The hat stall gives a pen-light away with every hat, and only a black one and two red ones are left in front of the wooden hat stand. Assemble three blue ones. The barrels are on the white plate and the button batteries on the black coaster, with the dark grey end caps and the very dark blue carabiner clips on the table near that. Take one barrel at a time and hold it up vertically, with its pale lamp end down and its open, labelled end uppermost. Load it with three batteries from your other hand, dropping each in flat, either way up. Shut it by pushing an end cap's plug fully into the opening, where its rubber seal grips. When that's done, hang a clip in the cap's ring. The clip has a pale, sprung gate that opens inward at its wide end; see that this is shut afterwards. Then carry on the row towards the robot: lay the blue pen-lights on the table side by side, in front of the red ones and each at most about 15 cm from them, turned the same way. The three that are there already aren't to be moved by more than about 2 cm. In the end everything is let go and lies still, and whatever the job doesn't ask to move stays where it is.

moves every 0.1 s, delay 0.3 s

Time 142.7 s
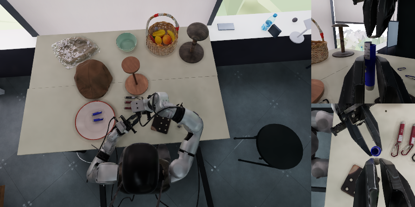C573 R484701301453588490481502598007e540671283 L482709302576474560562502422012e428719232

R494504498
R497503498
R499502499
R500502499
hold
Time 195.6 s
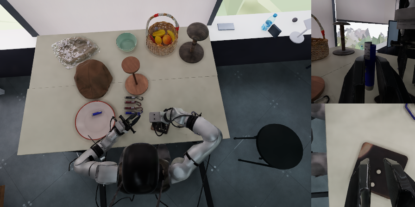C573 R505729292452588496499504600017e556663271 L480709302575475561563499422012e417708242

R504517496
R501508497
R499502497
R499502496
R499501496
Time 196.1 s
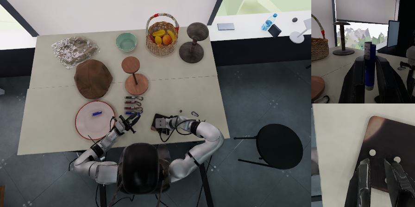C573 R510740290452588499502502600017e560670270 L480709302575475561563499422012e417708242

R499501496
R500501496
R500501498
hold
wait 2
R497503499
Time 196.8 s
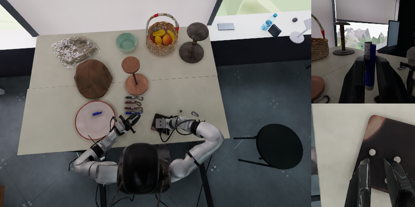C573 R510741290452588499501502600017e560670270 L480709302575475561563499422012e417708242

R495505498
R493505497
R493504498
R494503498
R495504499
R497505499
R498504500
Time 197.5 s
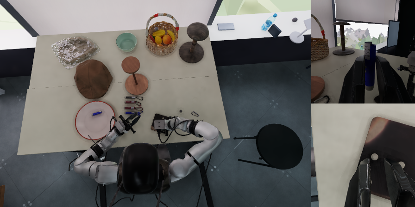C573 R509743289452588499500501600017e559671271 L480709302575475561563499422012e417708242

R498501501
R498500500500500500494
R499501500500500500494
R499501500499500500484
R500501500499500500487
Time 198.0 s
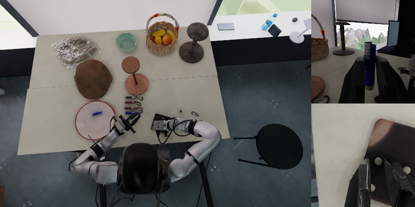C573 R508744288452588499500501600015e558672272 L480709302575475561563499422012e417708242

R500501499499500500493
R500500498499500500493
R500501498499500500493
hold
hold
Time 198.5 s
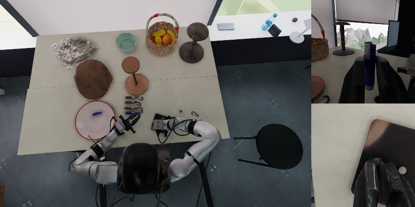C573 R508744289452588500501501600007e557671272 L480709302575475561563499422012e417708242

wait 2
R498481501
R496461503500499500493
R488445512501496500493
R480442518501494501493
R477442522500493501493
R477441526501493501493
R476439527502493501493
R475438528503494502493
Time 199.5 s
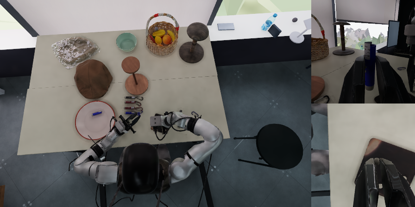C573 R503727291453588494494504600007e555663271 L480709302575475561563499422012e417708242

R473445525503495502493e474487509
R471453522503496503493e473491510
R470472514504498502493
R472488509504500502493
R481494505504501502493
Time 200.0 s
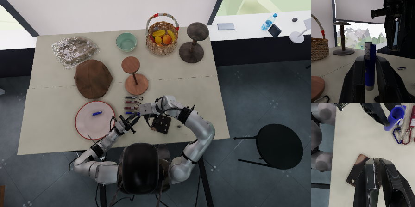C573 R491704300454588485481506598007e544655275 L480709302575475561563499422012e417708242

R490492505504501503493
R497492506503502502493
R498492505503501502493
R498492505503501502493
R498492506503501502493
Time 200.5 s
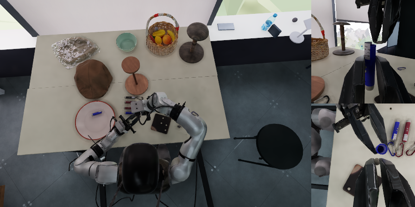C573 R485703301455588486480505598007e538655278 L480709302575475561563499422012e417708242

R498493505503500502493
R498495503
R499497501
hold
hold
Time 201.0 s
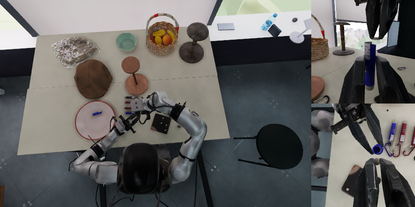C573 R484702302454588488481504598007e538655278 L480709302575475561563499422012e417708242

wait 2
R497501500
R495503499
R494503499
R493504499
R492505498
R493505498
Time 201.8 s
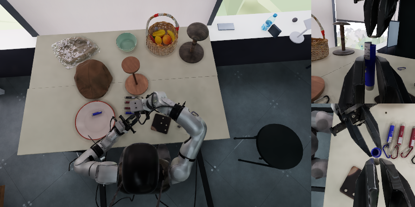C573 R483701302453588489480502598007e538654278 L480709302575475561563499422012e417708242

R497504499
R499503499
R499502499
R499503498
R500503498
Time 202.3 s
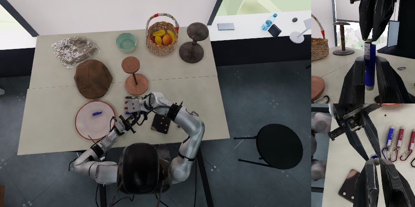C573 R481702302453588490480501598007e536655278 L480709302575475561563499422012e417708242

R500502499
hold
hold
hold
R500500500500501500514
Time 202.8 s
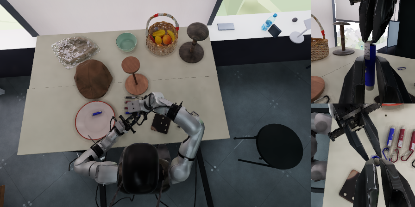C573 R481703301453588489480502598007e536655279 L480709302575475561563499422012e417708242

R500500500500501500511
R500500500500500500508
hold
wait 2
R517497502
R534494504500501500500
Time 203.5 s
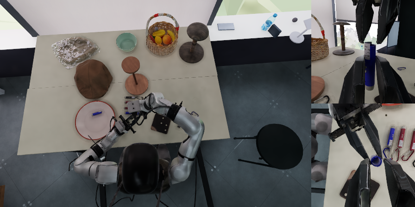C573 R480703301453588489481502598017e538655278 L480709302575475561563499422012e417708242

R542514501500504499500
R537536495500505498500
R532551489500506498500
R531552489501506499500
R531552489501506499500
R530552490501506499500
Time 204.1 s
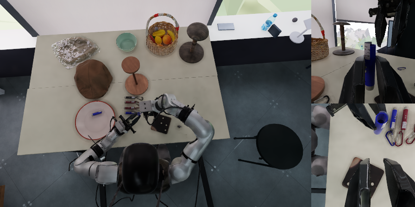C573 R495711301452587491489504599017e548659275 L480709302575475561563499422012e417708242

R528549490501505499500
R526546491502505499500
R519538494e511522495
R512531496e506520498
R505516501
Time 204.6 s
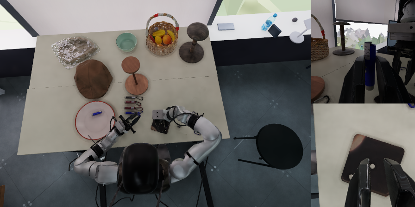C573 R507731298452587496499504600017e557668272 L480709302575475561563499422012e417708242

R501504503
hold
R499501498
R499501498
R499501498
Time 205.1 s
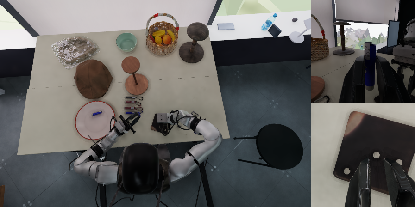C573 R512741297452588499501502600017e559674271 L480709302575475561563499422012e417708242

R499501498
hold
R498503500
R496505500
R495506501
R496505502
R498506502
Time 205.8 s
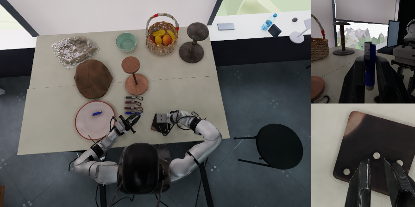C573 R511742296452588498500502600017e559674271 L480709302575475561563499422012e417708242

R499507501
R500504501
R500502501
R501501500500500500494
R501501500500500500494
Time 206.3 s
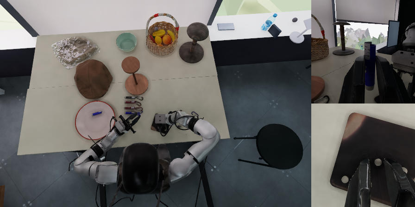C573 R510744296452588498500502600017e558676273 L480709302575475561563499422012e417708242

R501501500499500500485
R501501500499500500487
R501501499499500500494
R501501499500500500494
R501501499500500499494
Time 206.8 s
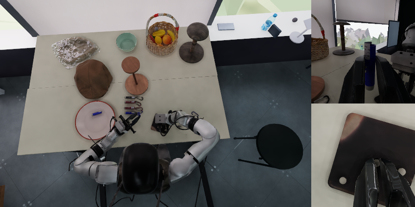C573 R510744297452587499500502600007e558676273 L480709302575475561563499422012e417708242

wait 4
R499481501
R496461502
R484445504499496501494
R472442504498493503494
R467442506498492503494
R467441507498492503494
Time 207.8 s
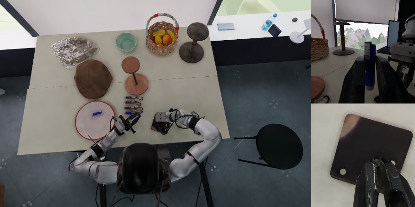C573 R510737299455589500500500600007e558671272 L480709302575475561563499422012e417708242

R468439509499492503494
R468438510499492503494
R466448508500494503494
R465457506500495503494
R466477501500497503494e477497510
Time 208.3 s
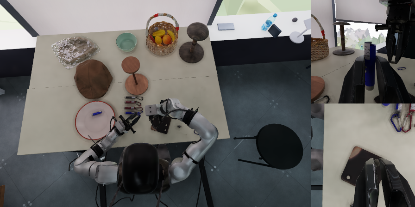C573 R497710301455589491485502599007e549660275 L480709302575475561563499422012e417708242

R468491499500499503494e481503510
R479496499500500503494
R490495501
R496494502
R496495501
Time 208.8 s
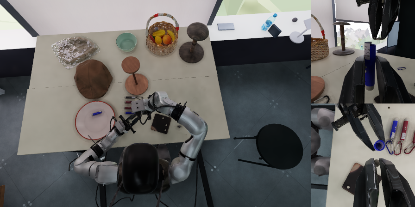C573 R484703301455589488481504598007e539657279 L480709302575475561563499422012e417708242

R496495501
R496495500
R497496500
R498498499
R498498500
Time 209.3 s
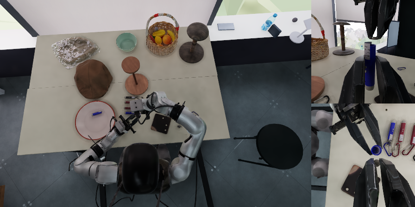C573 R484702302454588489482503598007e538657279 L480709302575475561563499422012e417708242

R499499500
hold
hold
hold
R497501499
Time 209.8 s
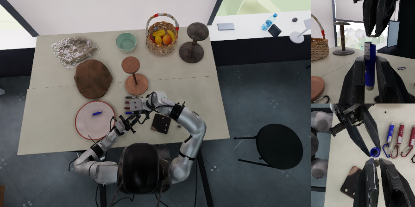C573 R483701302453588489481503598007e538657279 L480709302575475561563499422012e417708242

R495503498
R495503498
R495504498
R494505498
R494505497
R497503498
R500502499
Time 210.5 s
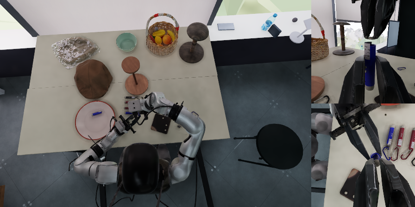C573 R481702301453588489481502598007e537657280 L480709302575475561563499422012e417708242

R500502500
R500502500
hold
hold
hold
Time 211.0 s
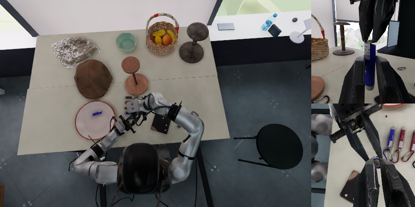C573 R480703301453588489481502598007e536658280 L480709302575475561563499422012e417708242

hold
hold
R501501501
R501501502
hold
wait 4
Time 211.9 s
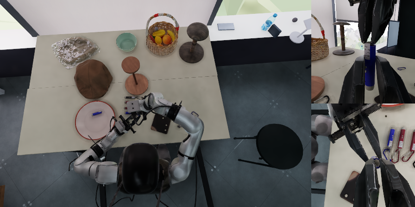C573 R480703301453587489482503598007e536658280 L480709302575475561563499422012e417708242

hold
hold
hold
R500500500500500500514
R500500500500500500512
R500500500501500500508
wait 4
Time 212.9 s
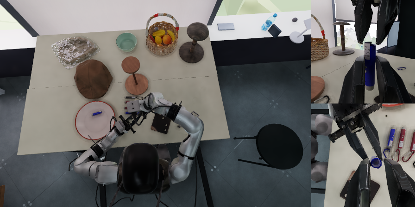C573 R480703301453588488481503598017e537658280 L480709302575475561563499422012e417708242

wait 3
R519495501
R537492503500501500500
R551507498500504500500
R551526489500506499500
R550539483499507499507
R548541482499506499507
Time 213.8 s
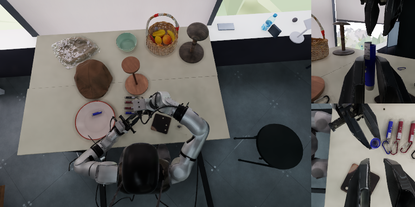C573 R489701303452587491485502599017e543658277 L480709302575475561563499422012e417708242

R547540483500506499506
R548539484500506499500
R548539484500506499500
R548539485500506500500
R547540485501506500500
